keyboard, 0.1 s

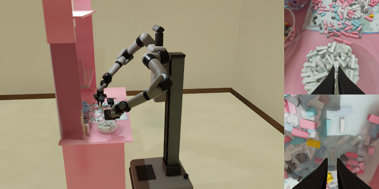R -351 816 1969, -7 100 -2, -96 -7 -29, 13. L -224 752 1599, -29 62 73, 95 7 31, 5. Base. Camera 850, 0 34 94, 100 0 0

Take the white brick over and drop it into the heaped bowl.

R> a1 f2 w3 e1 x1 L> a1 f4 x5
